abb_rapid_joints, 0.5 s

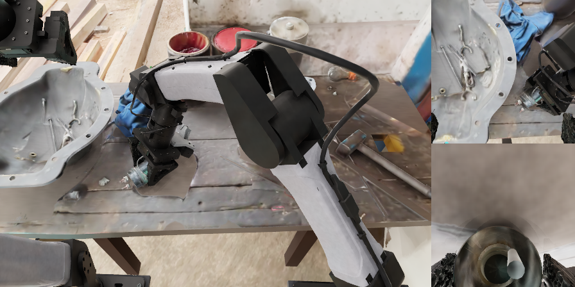R joints 47 137 108 -58 -31 97, 257 173 24, -34 39 -86, -76 -64 1, 65. L joints 13 76 98 -85 7 9, 269 273 318, 47 -1 -88, 2 -100 3, 94. Camera -90 -7 567, 62 3 -78, 4 -100 -1
T_ROB_R: MoveAbsJ [46.8,136.9,108.3,-58.0,-30.8,97.3], vmax, fine, tool0;
T_ROB_R: g_MoveTo 64.7;
T_ROB_L: MoveAbsJ [12.8,75.8,98.3,-84.6,7.0,9.4], vmax, fine, tool0;
T_ROB_L: g_MoveTo 94.0;

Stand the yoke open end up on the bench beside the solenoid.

T_ROB_R: MoveAbsJ [44.5,131.9,115.7,-71.7,-23.2,92.6], vmax, fine, tool0;
T_ROB_R: g_MoveTo 94.0;
